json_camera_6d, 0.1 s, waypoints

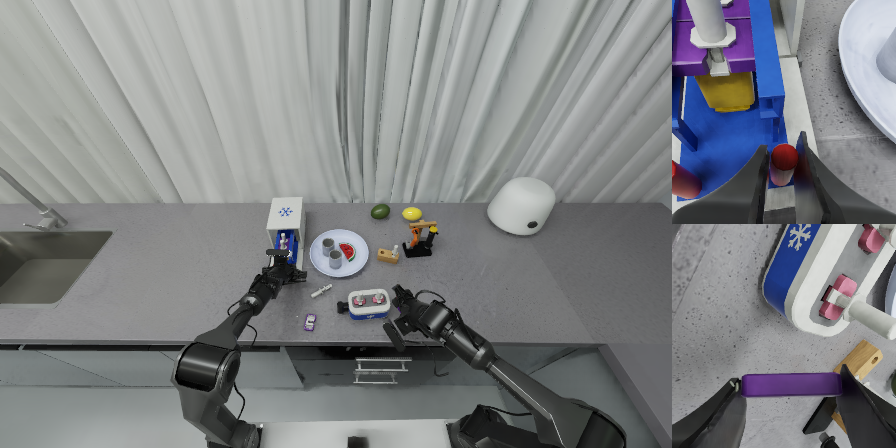R 190 234 738, -6 17 98, -55 -83 11, 49. L -157 154 920, 12 -7 99, 99 9 -12, 14. Camera 822, -2 -68 -73
{"right": {"position": [0.190, 0.234, 0.738], "rotation": [-0.832, 0.536, -0.142, -0.551, -0.828, 0.106], "gripper": 0.049}, "left": {"position": [-0.157, 0.154, 0.920], "rotation": [0.082, -0.994, -0.076, 0.989, 0.091, -0.115], "gripper": 0.014}}

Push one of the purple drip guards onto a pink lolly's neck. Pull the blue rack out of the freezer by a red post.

{"right": {"position": [0.164, 0.244, 0.736], "rotation": [-0.571, 0.818, -0.061, -0.820, -0.573, -0.008], "gripper": 0.007}, "left": {"position": [-0.157, 0.160, 0.922], "rotation": [0.081, -0.996, -0.042, 0.990, 0.086, -0.114], "gripper": 0.000}}
